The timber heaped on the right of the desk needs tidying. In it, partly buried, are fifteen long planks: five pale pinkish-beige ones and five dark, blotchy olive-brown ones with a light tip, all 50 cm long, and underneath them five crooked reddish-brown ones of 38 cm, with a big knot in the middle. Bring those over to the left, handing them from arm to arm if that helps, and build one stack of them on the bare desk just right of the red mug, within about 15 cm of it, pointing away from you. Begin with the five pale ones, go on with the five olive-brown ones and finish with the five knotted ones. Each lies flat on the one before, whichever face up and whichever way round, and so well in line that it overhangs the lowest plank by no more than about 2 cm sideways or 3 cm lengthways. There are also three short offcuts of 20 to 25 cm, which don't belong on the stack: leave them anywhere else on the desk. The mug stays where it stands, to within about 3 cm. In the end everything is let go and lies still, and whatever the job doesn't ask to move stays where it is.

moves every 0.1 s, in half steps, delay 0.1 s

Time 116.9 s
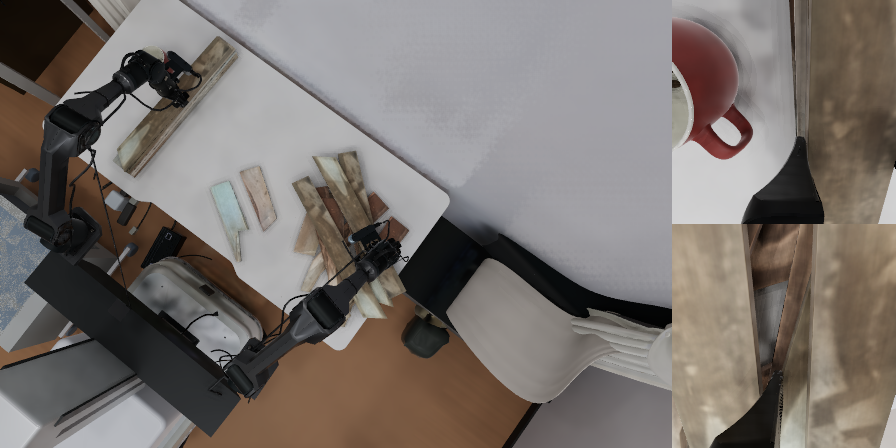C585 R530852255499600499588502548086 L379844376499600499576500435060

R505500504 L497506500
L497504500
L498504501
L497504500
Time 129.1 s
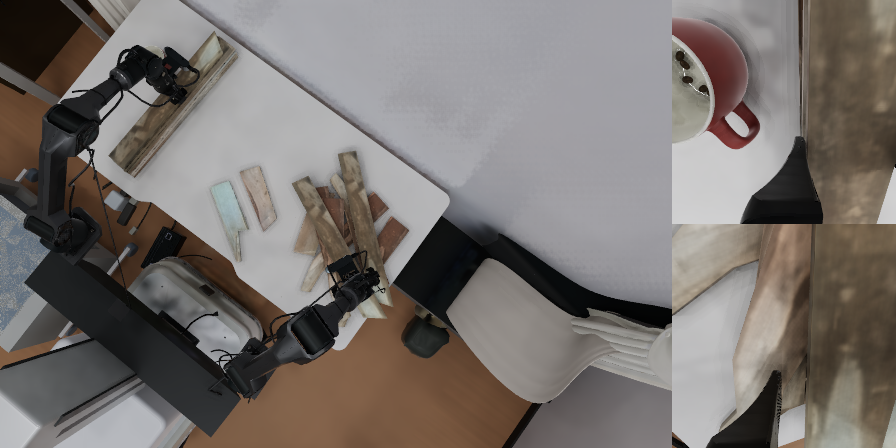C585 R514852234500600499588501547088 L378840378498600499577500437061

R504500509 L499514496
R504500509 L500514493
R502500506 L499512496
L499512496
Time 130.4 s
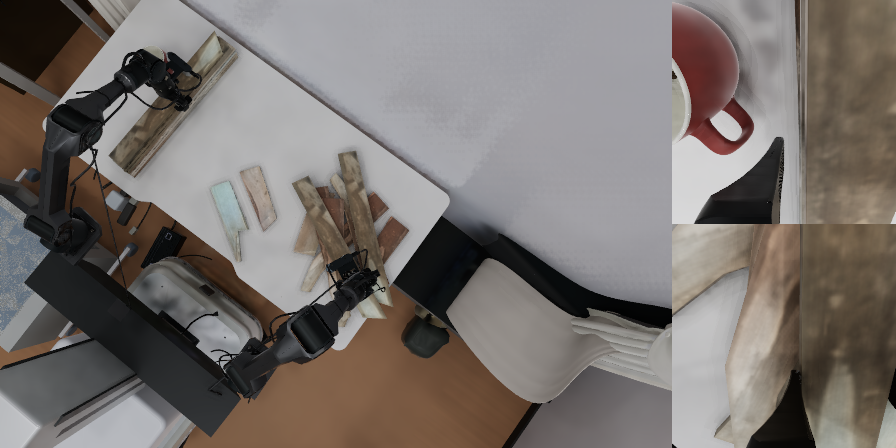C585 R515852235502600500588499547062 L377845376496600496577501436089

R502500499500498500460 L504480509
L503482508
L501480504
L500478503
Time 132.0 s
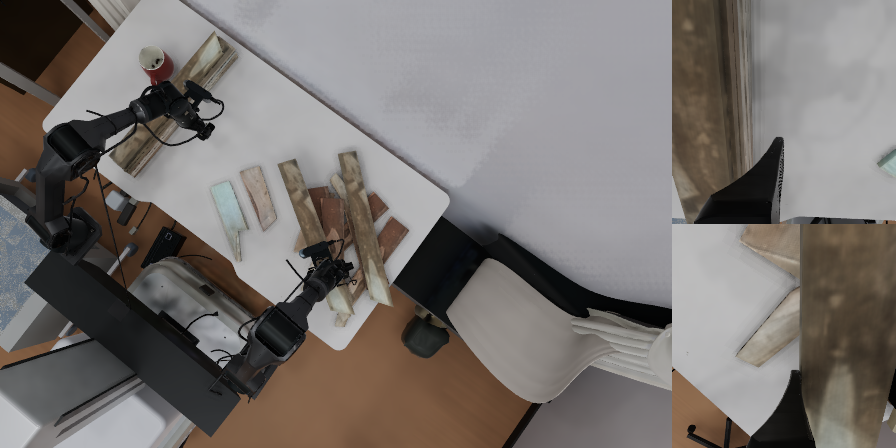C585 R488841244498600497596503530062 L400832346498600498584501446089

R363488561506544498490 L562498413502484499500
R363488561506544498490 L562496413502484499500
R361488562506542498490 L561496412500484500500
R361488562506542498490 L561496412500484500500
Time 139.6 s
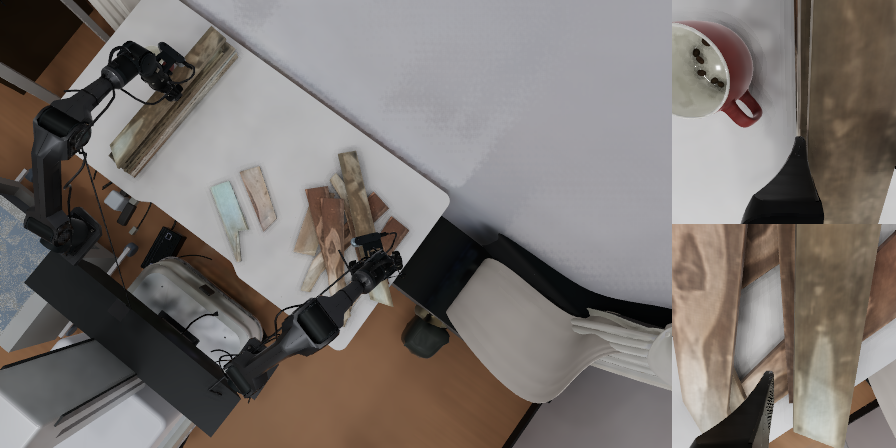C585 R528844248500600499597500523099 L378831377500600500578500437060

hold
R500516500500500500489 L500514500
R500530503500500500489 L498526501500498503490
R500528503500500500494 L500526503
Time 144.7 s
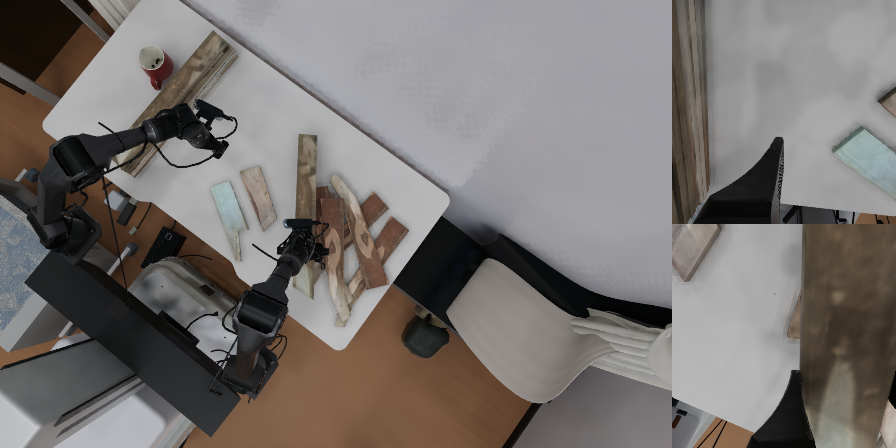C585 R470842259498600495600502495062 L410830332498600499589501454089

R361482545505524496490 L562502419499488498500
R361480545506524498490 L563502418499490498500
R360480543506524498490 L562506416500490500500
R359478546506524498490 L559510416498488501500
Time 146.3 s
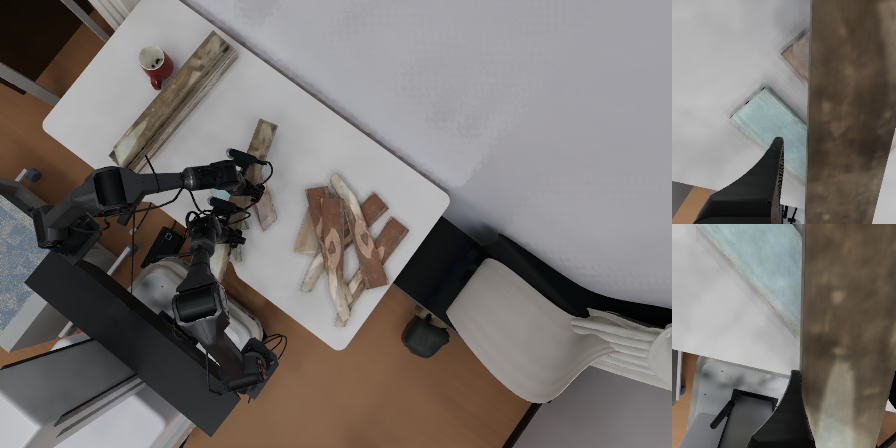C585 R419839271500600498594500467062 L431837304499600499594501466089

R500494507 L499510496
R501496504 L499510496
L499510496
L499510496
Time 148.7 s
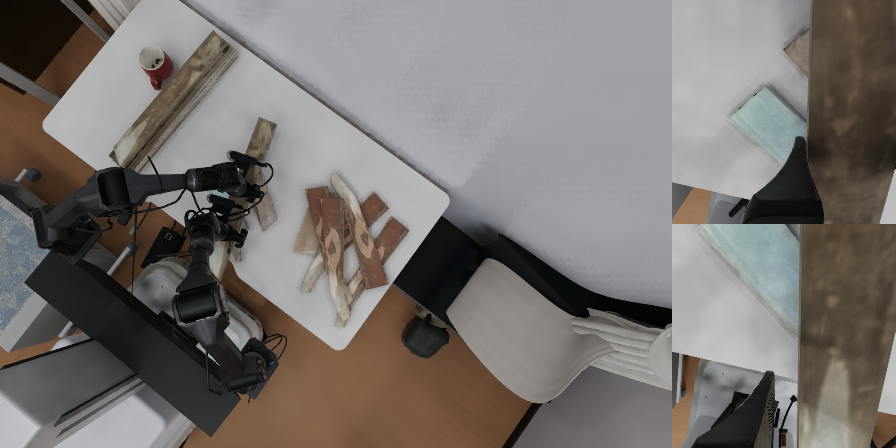C585 R420838273500600499595500467099 L430840303497600499594502466060

R501504494 L504490502
R501504494 L504490502
R501504494 L504492502
R502492496 L501492502
R504480495 L501494502
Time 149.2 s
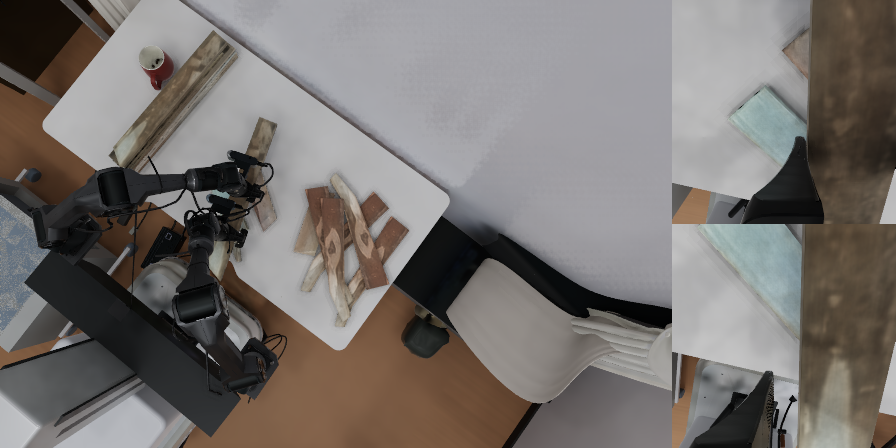C585 R419838273500600500595499468099 L431840303498600499594502466060

R524468485498498501500 L490492517500502497490
R544462472497494500500 L477492530500504500490
R580476453497490500500 L452488559500508500490
R606494441497486500500 L434486585501512502490
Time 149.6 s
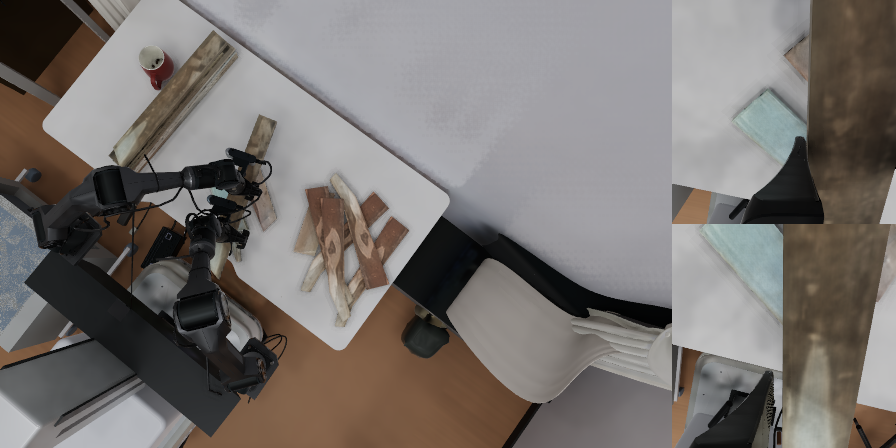C585 R425832270501600500595499470099 L429837307499600499594501465060

R624512435497484500500 L419482606501514502490
R629520435500482500500 L412478616501516502490
R632524436503480500500 L409478619502518503490
R632524436503480500500 L408476617502520503490
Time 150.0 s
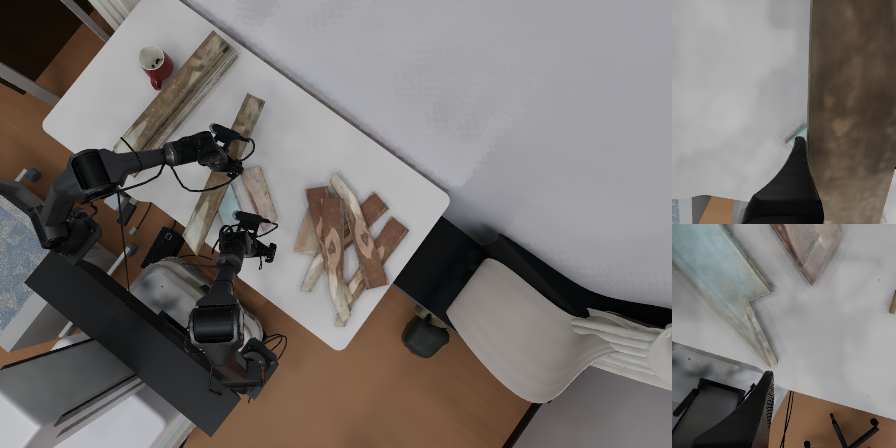C585 R446834258501600497598499479099 L415833325499600499591500459060

R632524436503478500500 L408478617501520504490
R630522437503480500500 L407478615501522504490
R631522434503480500500 L405484617501522504490
R631522434503480500500 L404486615501522504490
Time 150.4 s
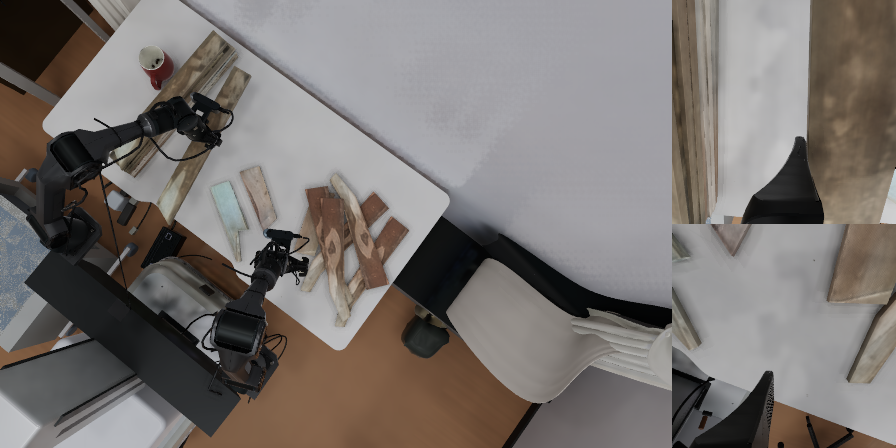C585 R468838247500600498599500489099 L402829346500600500587500450060

R631524431503478500500 L405492617501520504490
R630528430500478500500 L405498617499520506490
R618528434500480500500 L412508606498520507490
R610524443500482500500 L417516595495518506490
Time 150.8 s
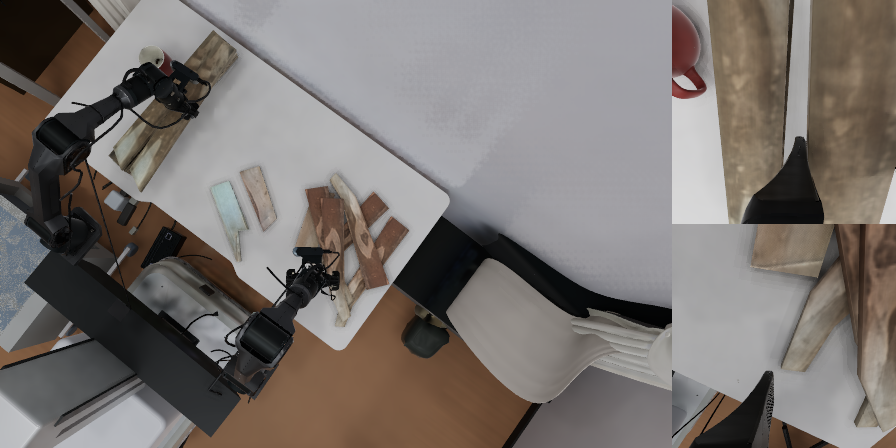C585 R488841235499600498600501499099 L387826367501600502582501442060

R582516463502488499500 L435518566495514506490
R559512476502490499500 L452516543495512504490
R532508489 L473516518495508504490
R515506496 L490514500495506504490
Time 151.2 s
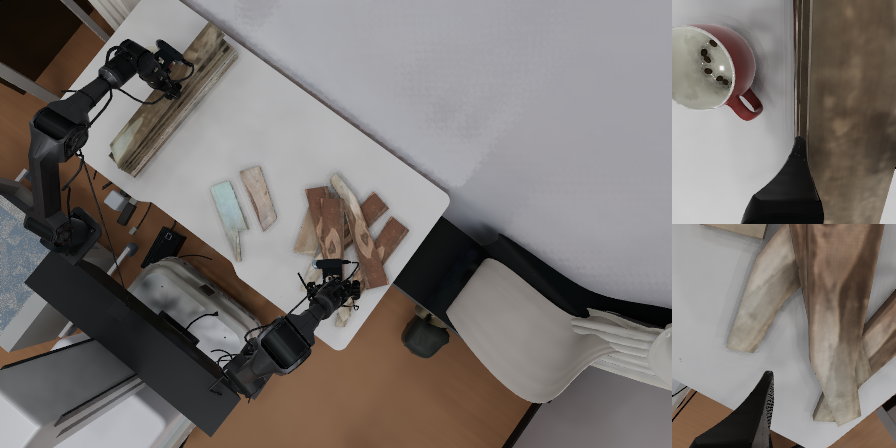C585 R499843230500600499600500506099 L378827378500600502578502438060

R504506499 L497514492495504504490
R503506500 L498514491495502504490
R503506500 L498514491495502504490
L498514491495502504490
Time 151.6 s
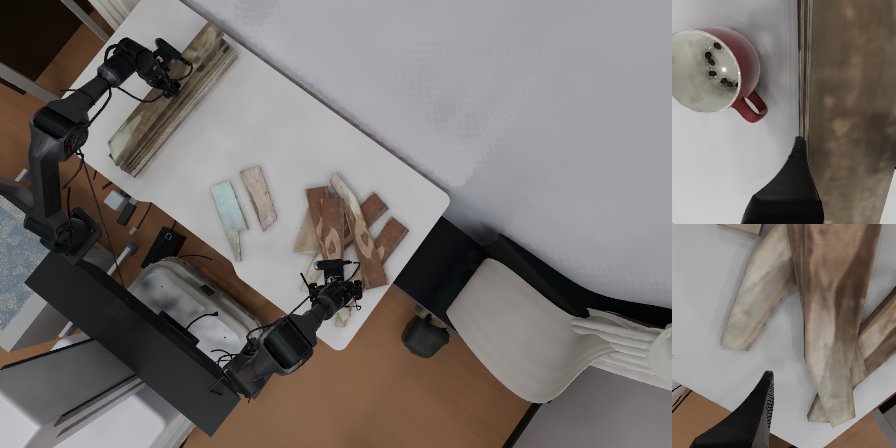C585 R500844230499600499600501507099 L378827378499600502578502437060

L498512491
L501508494
L502502496
hold
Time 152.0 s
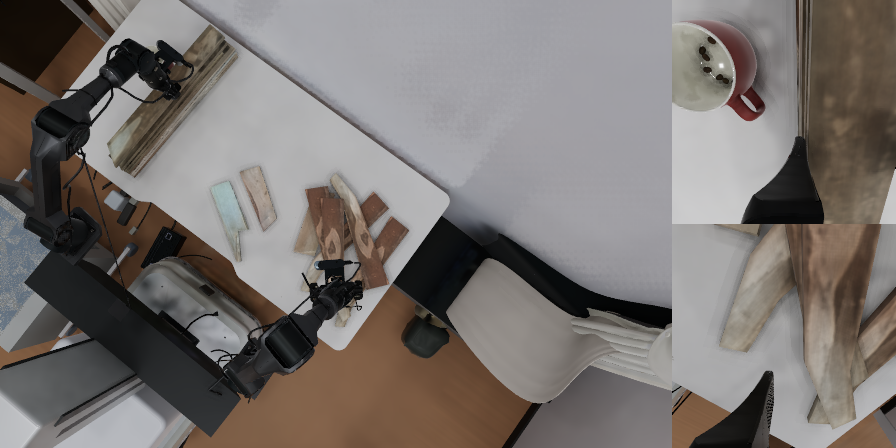C585 R500844230499600499600501506099 L378829377498600500577501437060

hold
hold
hold
R502516499500502500474 L498514501
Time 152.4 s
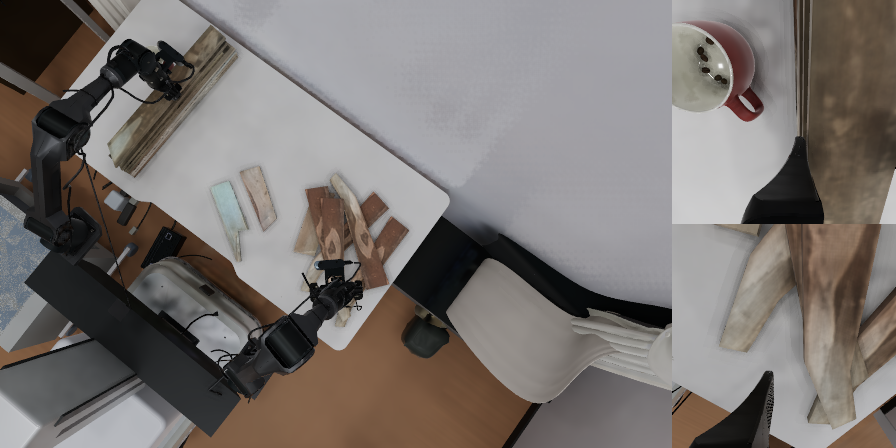C585 R500844230499600499600501506099 L378829377498600500577501437060

R502530499500502500474 L498526501500498500490
R503526500500502500485 L500526503
R504526502 L498526501
R505524504 L500522503
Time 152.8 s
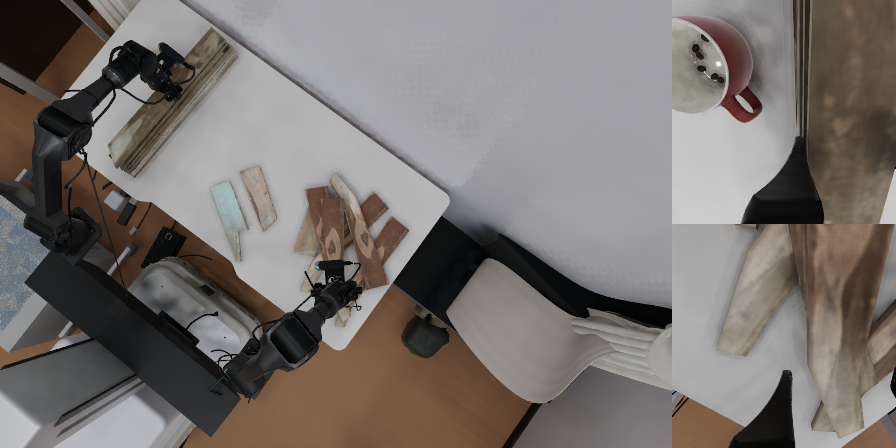C585 R500848230498600499600502505074 L378832376497600499577501437060

R504526505 L498520504
R502522503 L498518504
R502520503 L497518502
R502516503 L497516502
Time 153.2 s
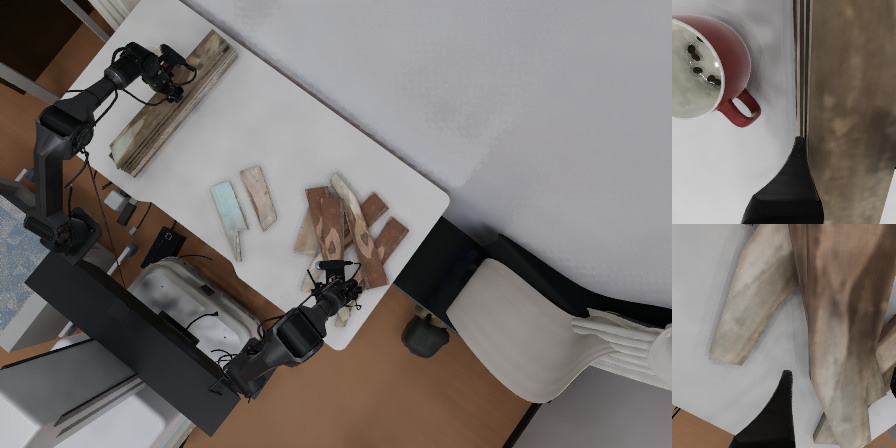C585 R500852230498600499600502505074 L378833376498600499577501436060

R502516503 L497516502
R502516503 L496514501
R502512503 L497512500
R502506503 L496512498
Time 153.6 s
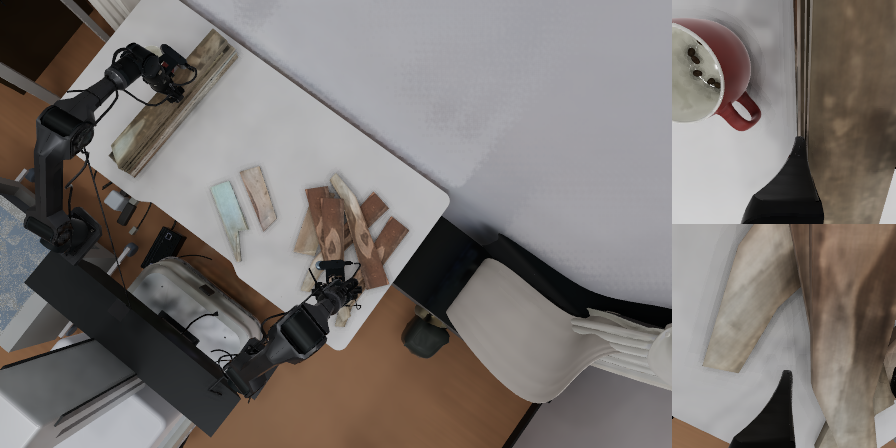C585 R500855230498600499600502505074 L378834377498600500577501436060

R502502503 L494510499
R502500503 L494510499
L496510498
L496510498
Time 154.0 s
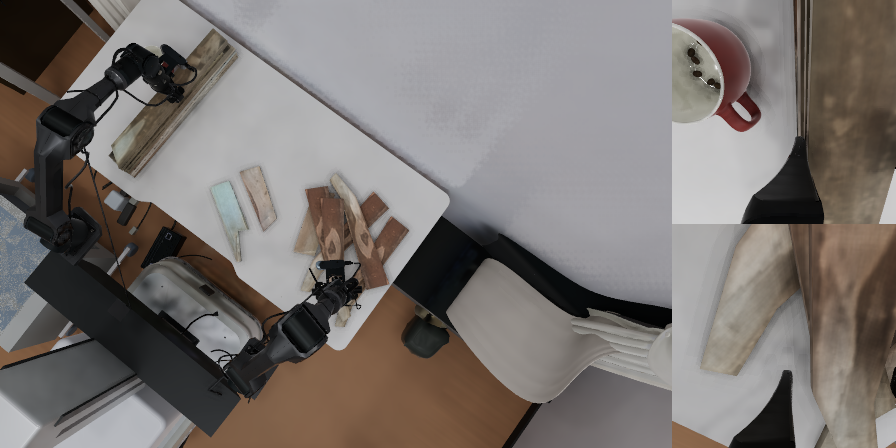C585 R500855230499600499600501505074 L378834377498600500577501436060

L497508500
L499508498
L499508498
L499506498
R500500500500500497460 L499506498500500500528
R500500500500500497460 L499506498500500500528
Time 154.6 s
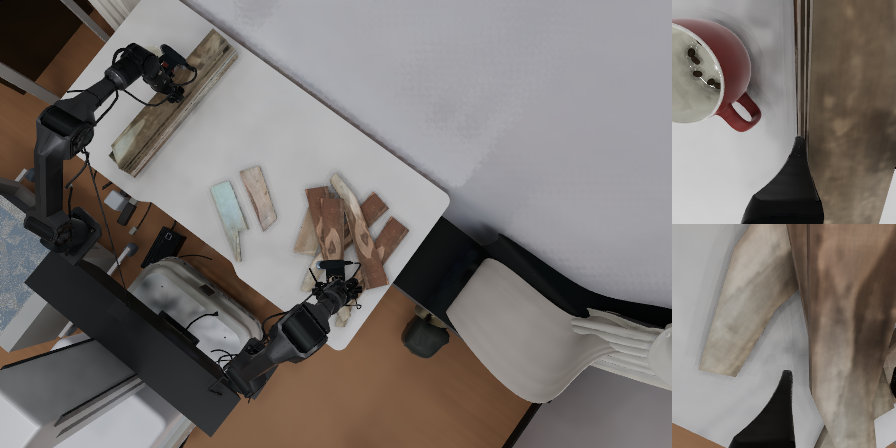C585 R501855230499600499600501505060 L378834377498600500577501436064

R499500498500500500460 L499506498500500500524
R496500498498500501460 L501494502502500499505
R495500496498500501460 L504488505
R496500498498500501460 L504488505
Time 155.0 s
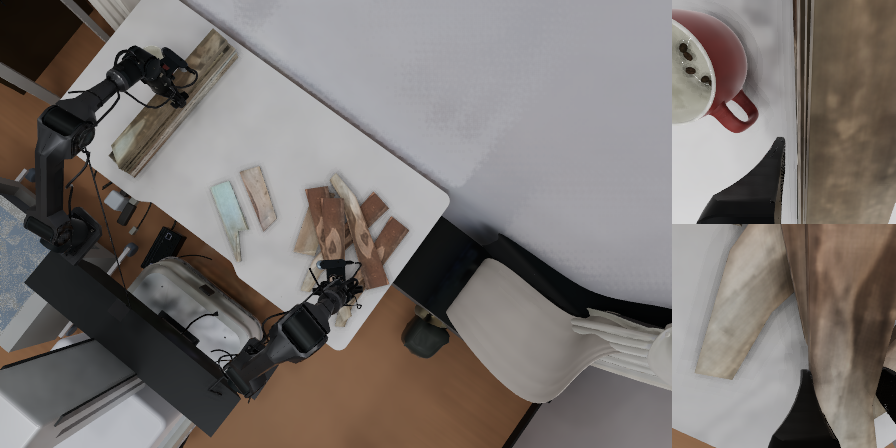C585 R501855231500600500600500505048 L378837376498600499577501436087

R498500497 L504488505
R498500497 L502482503
L502472503
R499498498 L507458492502498499500
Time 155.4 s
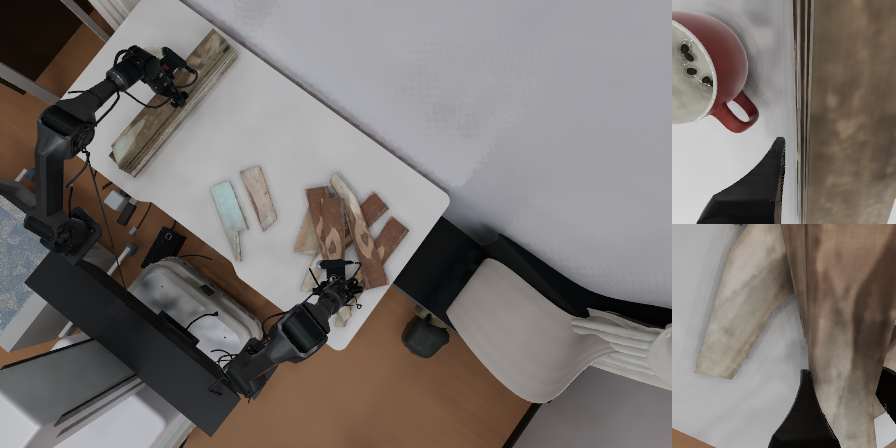C585 R501855231500600500600500505048 L378835376498600500577501436087

R499496498 L514446482
R497478500 L529448456498494501500
R496460498 L547458430496492501500
R479444508498502501490 L562478406496490501500
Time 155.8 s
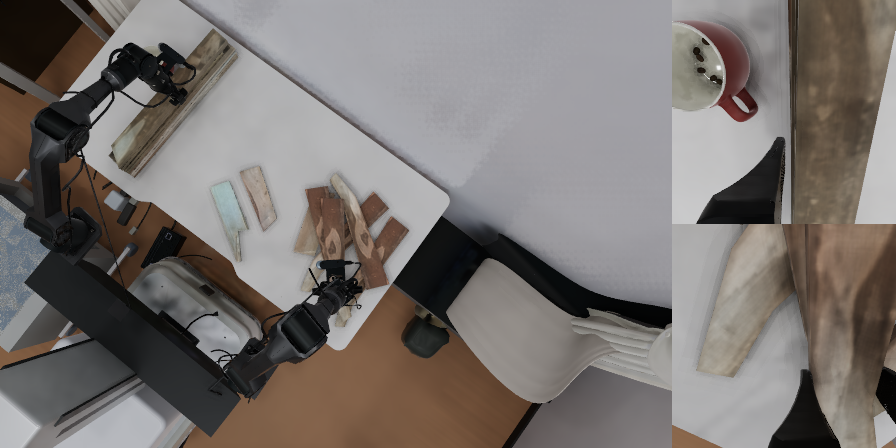C585 R501853230500600499600501505048 L382827372499600502579501439087

R464434519501506502490 L569492396496488501500
R428446537501510502490 L571500394497486500500
R403460551501514502490 L573500398499486498500
R378474561501518502490 L575502401499486498500
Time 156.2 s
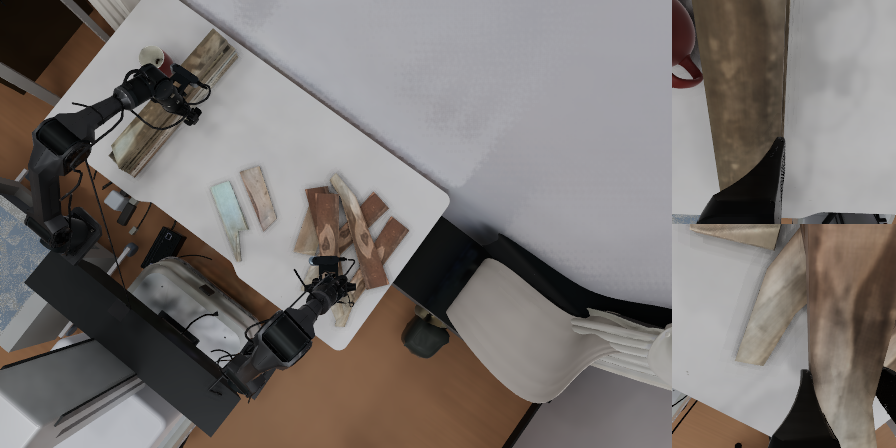C585 R491845235499600499600501501048 L393827355498600499583501445087

R369482569501520502490 L575502401500486500500
R366484571500520500490 L575506401500486500500
R365484574502522499490 L573508400499486498500
R365482574503522500490 L573510400500486497500
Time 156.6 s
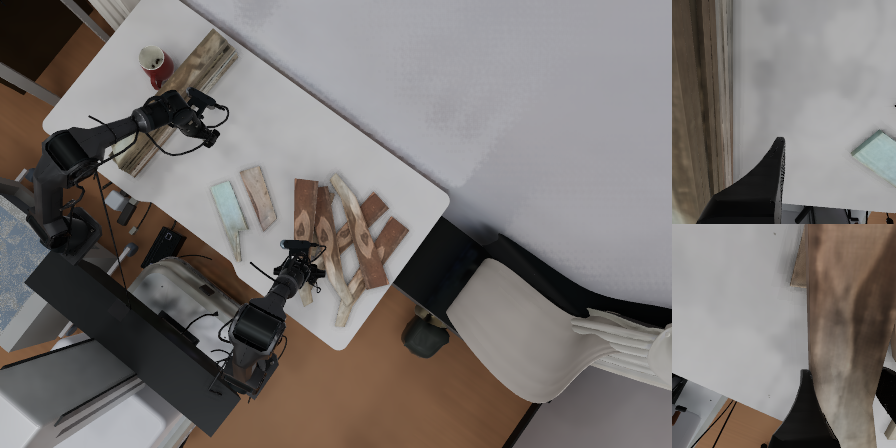C585 R468843245499600497600501492048 L405827339498600499587501451087

R367482580504522499490 L573510400499486498500
R368480584506522501490 L571512399499486498500
R365482584504524499490 L571516399498486501500
R364484579503522500490 L571518399498486501500
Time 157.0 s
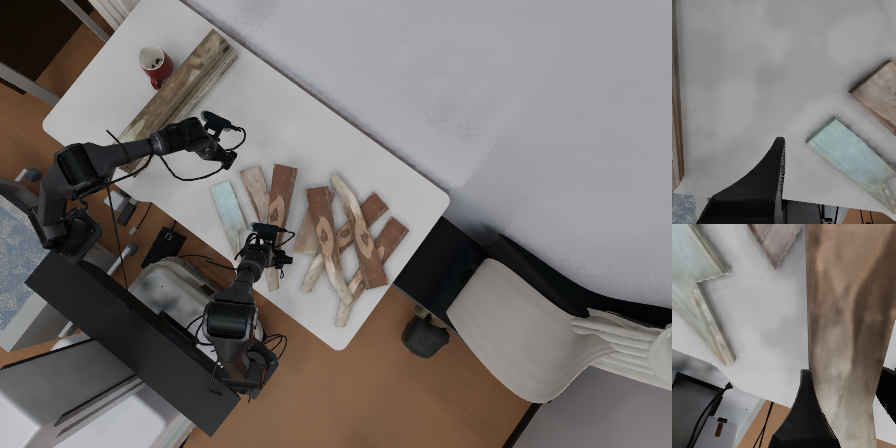C585 R446841257499600498598500481048 L417828323500600499591500458087

R363484578503522500490 L573518398498486501500
R378486571501520502490 L562520406497488502500
R392486563501518502490 L552524416497488502500
R426488545501512502490 L531534442498492504500
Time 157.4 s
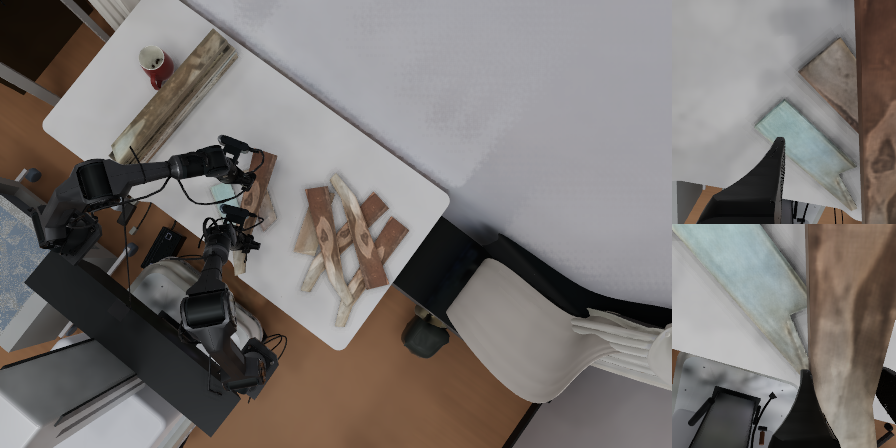C585 R425839268500600499596500472048 L429830308501600500593499464087

R453490530501510502490 L518542461498494504500
R478494517500506500490 L507544480
R490494513 L504544492
R496494511 L502536496
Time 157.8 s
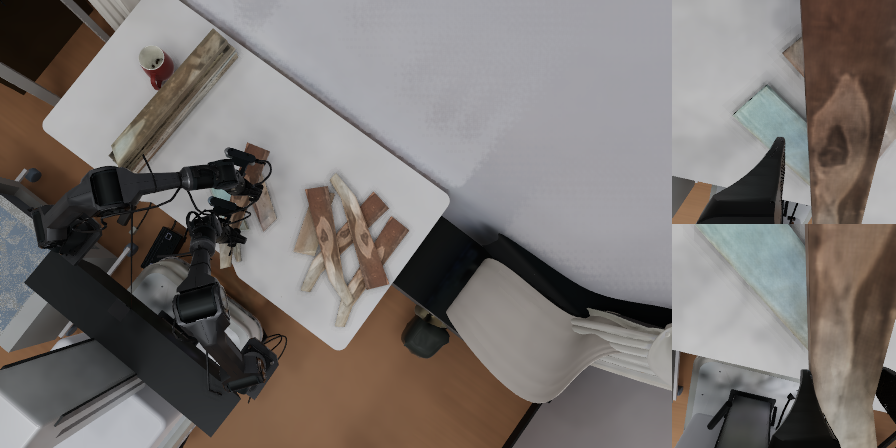C585 R420839271500600498595499467048 L431836304499600499594501466087

R496494511 L505528496
R496494511 L502518496
R496494511 L500512497
R497494510 L500510497
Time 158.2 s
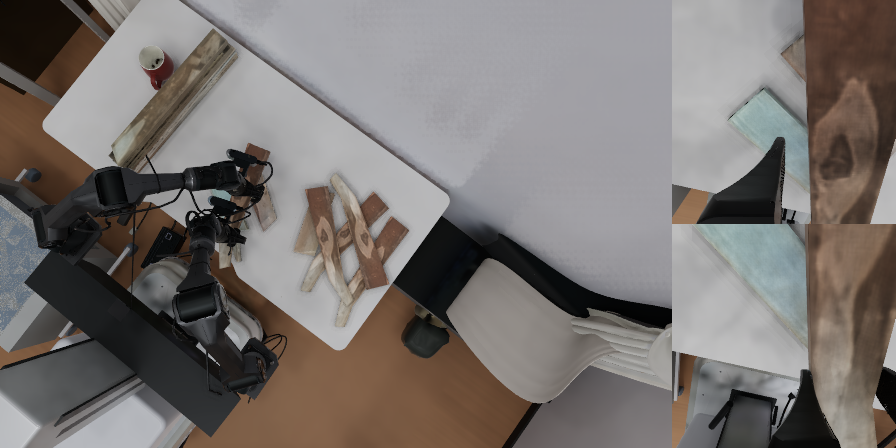C585 R420839271500600498595499467048 L431839304499600499594500466087

R498496507 L499510496
L499510496
L499510496
L499508496
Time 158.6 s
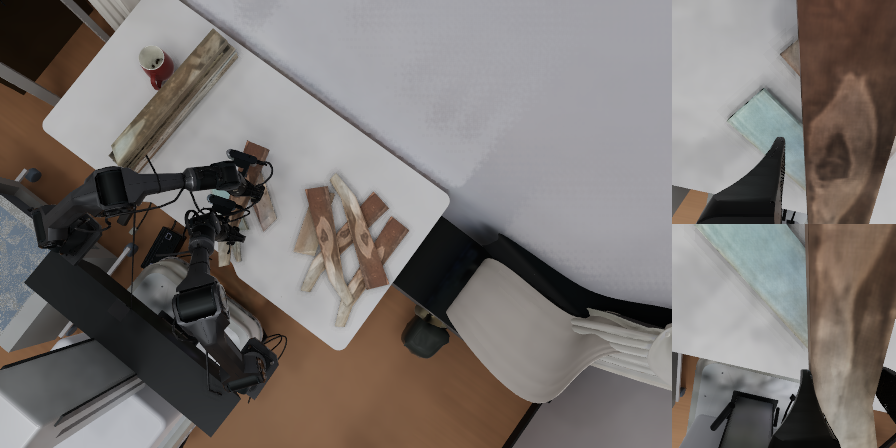C585 R419838272500600499595500467048 L431839304499600499594500466087

L500504497
hold
hold
hold
